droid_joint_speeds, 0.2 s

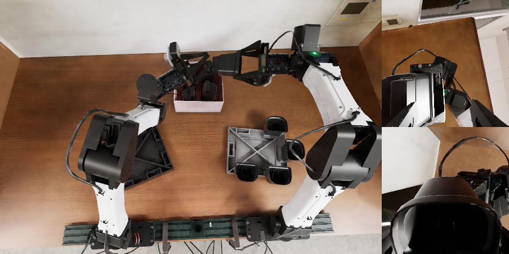R joints -6 117 101 -40 -75 113, 471 -135 275, 23 95 -23, -96 18 -20, 76. L joints -18 126 73 78 47 -103, 478 -36 293, 36 -88 30, -20 24 95, 45. Camera 66 22 794, 37 -1 -93, -4 -100 -1

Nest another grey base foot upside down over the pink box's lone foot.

[0.00, -0.02, 0.01, -0.01, 0.00, -0.01, 0.27, 0.00, 0.00, 0.01, -0.01, 0.00, 0.01, 0.51]
